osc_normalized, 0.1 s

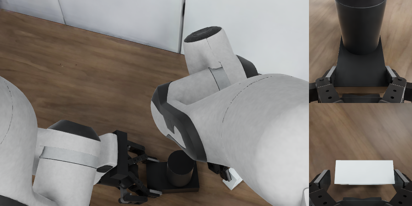R 465 -148 56, -28 -44 -85, -85 53 0, 85. L 389 30 20, 28 -72 -63, -93 -37 0, 63. Camera 110 -61 833, 49 16 -86, 31 -95 0

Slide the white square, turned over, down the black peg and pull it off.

[-0.005, -0.003, -0.005, 0.099, -0.059, 0.001, -1.00, 0.000, 0.000, -0.003, 0.000, 0.000, 0.000, 0.46]
